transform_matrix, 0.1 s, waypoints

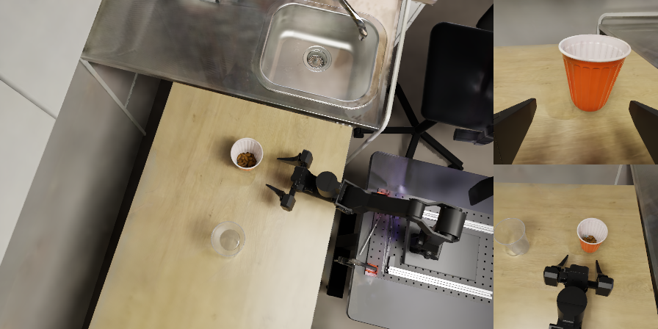R 527 -96 89, 94 -18 -29, -19 -98 -1, 86. Camera 560 159 1186, 5 -23 -97, -97 -23 0
matrix: 0.281 -0.189 0.941 0.527 -0.066 -0.982 -0.178 -0.096 0.957 -0.012 -0.289 0.089; gripper: 0.086

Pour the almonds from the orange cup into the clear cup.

matrix: 0.245 -0.203 0.948 0.527 -0.060 -0.979 -0.194 -0.104 0.968 -0.010 -0.252 0.075
